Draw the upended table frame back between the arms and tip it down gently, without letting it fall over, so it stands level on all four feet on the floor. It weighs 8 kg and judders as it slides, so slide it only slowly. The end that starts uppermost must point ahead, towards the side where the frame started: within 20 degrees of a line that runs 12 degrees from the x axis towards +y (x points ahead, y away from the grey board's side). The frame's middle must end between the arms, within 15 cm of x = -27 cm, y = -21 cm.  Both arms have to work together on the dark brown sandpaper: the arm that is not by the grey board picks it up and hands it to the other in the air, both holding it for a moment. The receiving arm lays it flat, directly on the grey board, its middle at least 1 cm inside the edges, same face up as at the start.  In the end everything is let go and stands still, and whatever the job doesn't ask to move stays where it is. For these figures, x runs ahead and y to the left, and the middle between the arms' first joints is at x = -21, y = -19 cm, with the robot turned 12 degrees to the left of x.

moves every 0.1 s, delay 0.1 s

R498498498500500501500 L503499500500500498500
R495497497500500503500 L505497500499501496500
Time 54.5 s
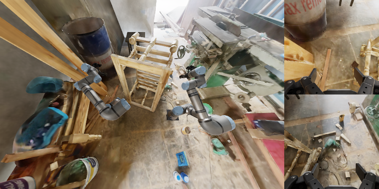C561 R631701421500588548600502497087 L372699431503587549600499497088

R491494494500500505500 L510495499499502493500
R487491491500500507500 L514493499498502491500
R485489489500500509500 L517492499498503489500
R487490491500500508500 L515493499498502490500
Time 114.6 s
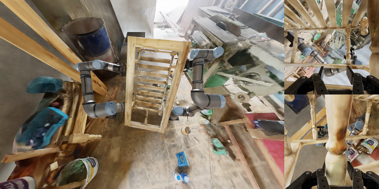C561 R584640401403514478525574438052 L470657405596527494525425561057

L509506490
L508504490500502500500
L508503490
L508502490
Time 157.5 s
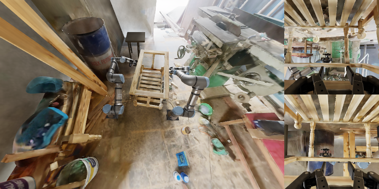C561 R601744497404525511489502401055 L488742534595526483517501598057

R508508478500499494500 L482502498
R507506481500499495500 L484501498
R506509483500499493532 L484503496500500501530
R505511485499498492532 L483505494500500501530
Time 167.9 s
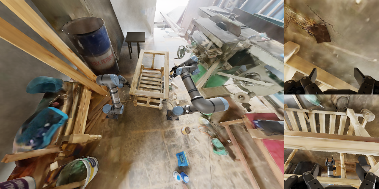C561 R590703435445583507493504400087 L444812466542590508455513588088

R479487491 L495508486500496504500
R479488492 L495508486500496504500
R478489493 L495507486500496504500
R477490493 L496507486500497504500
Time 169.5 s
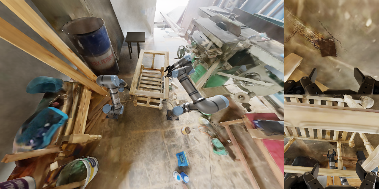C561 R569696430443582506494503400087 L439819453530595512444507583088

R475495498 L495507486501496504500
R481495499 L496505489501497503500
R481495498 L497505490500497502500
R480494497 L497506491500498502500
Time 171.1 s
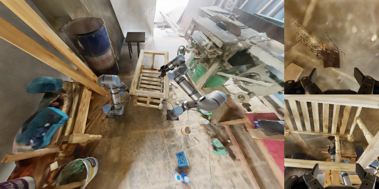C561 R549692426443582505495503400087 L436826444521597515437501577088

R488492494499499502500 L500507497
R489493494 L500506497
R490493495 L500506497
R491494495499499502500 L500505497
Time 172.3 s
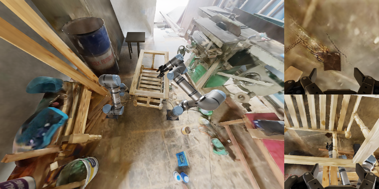C561 R543689423441581503496500400087 L436829442520597516436501577088

R496495497 L500503499500499501500
R496495497500500502500 L500503499
R497495497 L500502499
R497495497 L500502499
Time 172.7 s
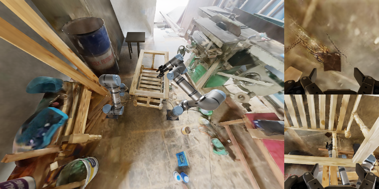C561 R542688422440580502496500400087 L436829442519597516436500577088

R497496497 L500502499
R497496497499499501500 L500503500
R497496497 L500503500
R497496497 L500503500
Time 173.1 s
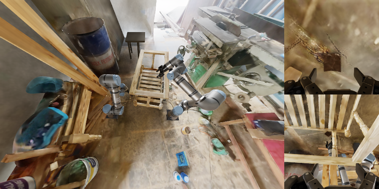C561 R541688422440580502496500400087 L436830442519597516435500576088

R497496498 L500502500
R497497498
R498497499
R498498499
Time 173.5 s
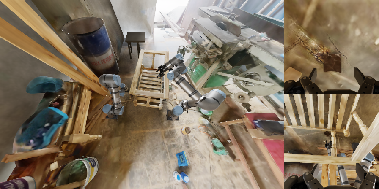C561 R541687421439580501497499400087 L436830442519597516435500576088

R499498499
R499498499
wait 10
L501504500
L502508500
L503513500
L504518500
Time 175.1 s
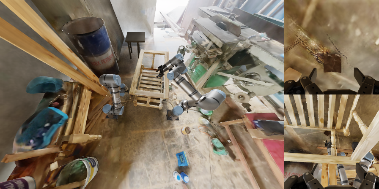C561 R540687421439579501497499400087 L436831442519597516435500576088

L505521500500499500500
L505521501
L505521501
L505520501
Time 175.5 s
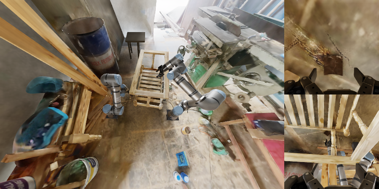C561 R540687421439579501497499400087 L437835442519597516435500576088

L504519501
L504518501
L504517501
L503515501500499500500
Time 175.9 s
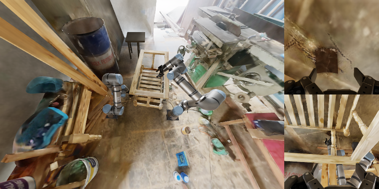C561 R540687421439579501497499400087 L438840442519597516435500576088

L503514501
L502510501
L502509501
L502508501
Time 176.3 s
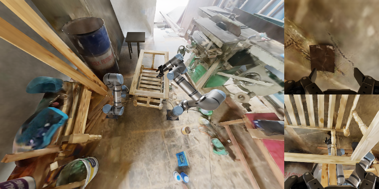C561 R540687421439579501497499400087 L439843442518597516434500575088

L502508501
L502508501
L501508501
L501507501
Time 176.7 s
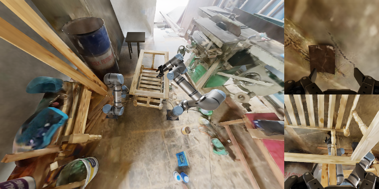C561 R540687421439579501497499400087 L440845443518597516434500575088

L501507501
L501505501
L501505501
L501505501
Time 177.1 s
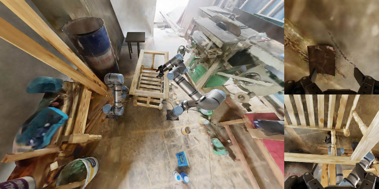C561 R540687421439579501497499400087 L440847443518597516434500575088

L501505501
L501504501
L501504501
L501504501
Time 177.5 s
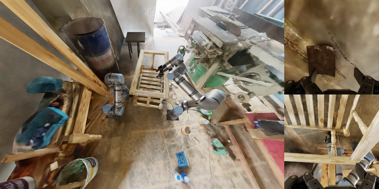C561 R540687421439579501497499400087 L440848443518597516434500575088

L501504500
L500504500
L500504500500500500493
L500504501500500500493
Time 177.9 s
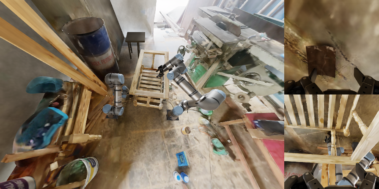C561 R540687421439579501497499400087 L440849443518597516434500575088

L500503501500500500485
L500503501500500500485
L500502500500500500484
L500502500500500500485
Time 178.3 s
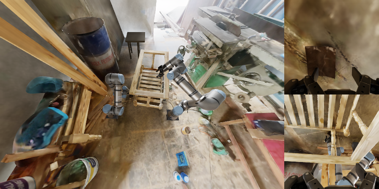C561 R540687421439579501497499400087 L440849443518597516434500575077

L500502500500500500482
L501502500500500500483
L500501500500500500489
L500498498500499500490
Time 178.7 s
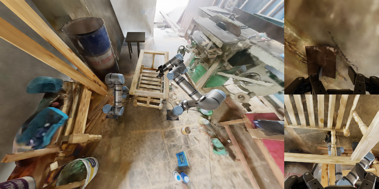C561 R540687421439579501497499400087 L441849443519597516434500575063

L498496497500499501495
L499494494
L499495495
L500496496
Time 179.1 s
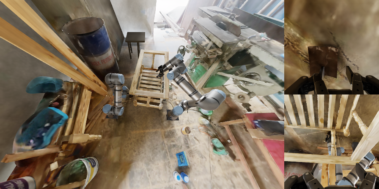C561 R540687421439579501497499400087 L441848442519597516434500575055

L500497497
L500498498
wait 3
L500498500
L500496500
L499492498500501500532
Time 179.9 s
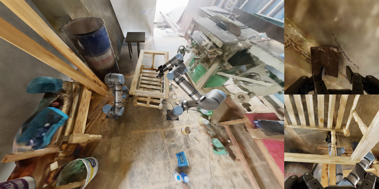C561 R540687421439579501497499400087 L441847441518597516434500575055

L499488496500501500532
L497486492500501500532
L495485488500502500532
L494487486500502500518
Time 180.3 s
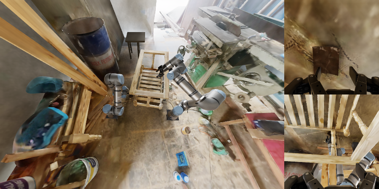C561 R540687421439579501497499400087 L441845440518597516434500575077

L494490486
L495494487
L495496489
L496498490
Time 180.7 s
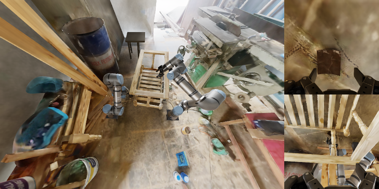C561 R540687421439579501497499400087 L439842437518597515435500576087

L496498492500501499500
L497499493
L497499493
L498499495
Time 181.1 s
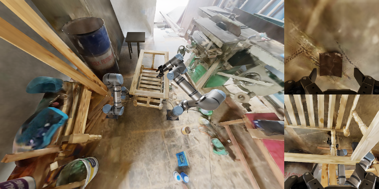C561 R540687421439579501497499400087 L438842435518597515436500577087

L498500495501501500500
L498500496
L498500496
L497501496
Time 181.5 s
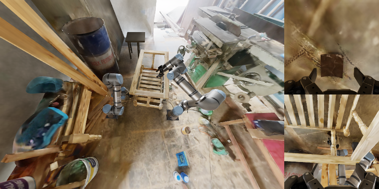C561 R540687421439579501497499400087 L438842433519597516436500577087

L497501496
L497501496
L498502496
L498502496499501500500
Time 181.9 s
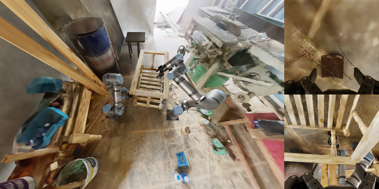C561 R540687421439579501497499400087 L438841433519597516437500577087

L498502496
L498502496
L498502496
L498501496
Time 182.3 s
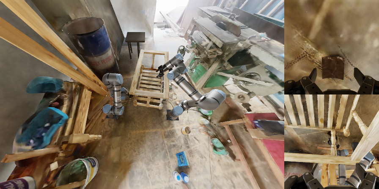C561 R540687421439579501497499400087 L437842432519597516437500578087

L498501496
L498501497
L499501498
hold
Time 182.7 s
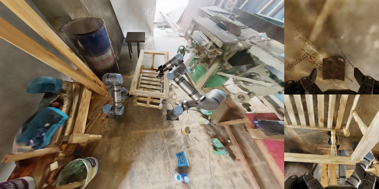C561 R540687421439579501497499400087 L437842431519597515437500578087

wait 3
L500503499
L500505500
L500507500
L501508500
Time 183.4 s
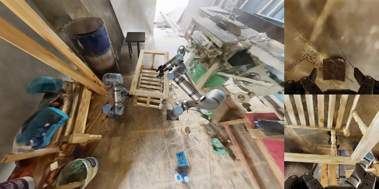C561 R540687421439579501497499400087 L437842430519597515437500578087

L501509501
L501509502
L501507502
L502507502
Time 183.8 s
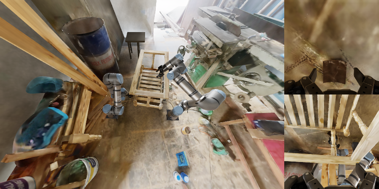C561 R540687421439579501497499400087 L437844430519597515437500578087

L502506501
L502506501
L502506501
L501505501
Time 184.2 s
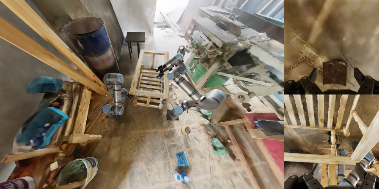C561 R540687421439579501497499400087 L437846430519597515437500578087

L501505502
L501504502
L501503502
L501503501
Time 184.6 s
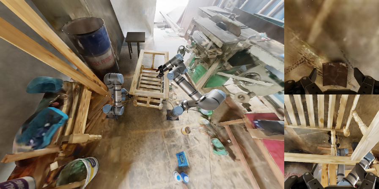C561 R540687421439579501497499400087 L437847430519597515437500578087

L501503501
L501504501
L501503501
L501503502
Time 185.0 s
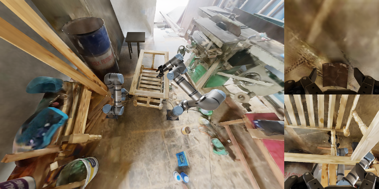C561 R540687421439579501497499400087 L437848430519597515437500578087

L501503502
L501503502501501500493
L501503502501501500493
L501503501501501500485
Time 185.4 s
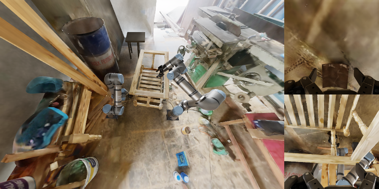C561 R540687421439579501497499400087 L437849430519597515437500578087

L501502501500501500485
L501501501500500500484
L501501501500500500485
L501501501500500500479
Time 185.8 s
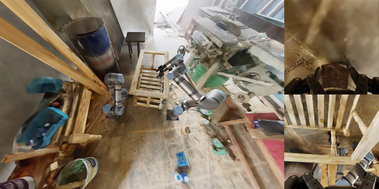C561 R540687421439579501497499400087 L437849431519597515438500578073

L501501501500500500480
L501501501500500500487
L501501501500500500488
L501501500500500500491
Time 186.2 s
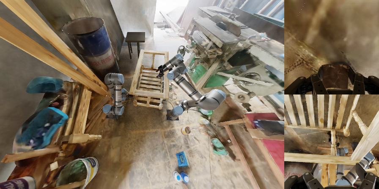C561 R540687421439579501497499400087 L437850431519597515438500578062

L501501500500500500491
L500501499500500500491
L500500499
hold
L500495499
L500489499
L500483499
L500478500
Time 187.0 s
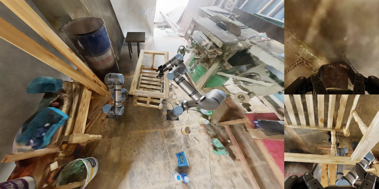C561 R540687421439579501497499400087 L438849431519597515438500578062

L499475501
L499474501
L499474501500501501490
L498475502
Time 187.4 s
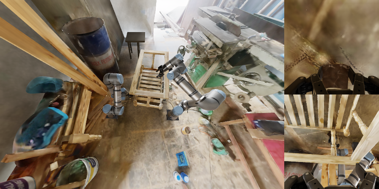C561 R540687421439579501497499400087 L438844431519597515438500578062

L497475502
L496475503500502501490
L496475504
L495475504
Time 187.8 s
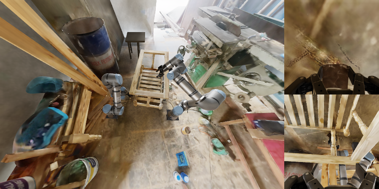C561 R540687421439579501497499400087 L437839431519597515438500579062

L494475505500502501490
L494475505
L494475505500503501490
L494475505
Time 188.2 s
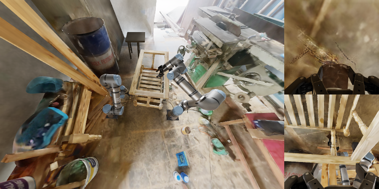C561 R540687421439579501497499400087 L436832433518597514440500580062

L494474505501503501490
L494474505
L493474505501503501490
L493474505
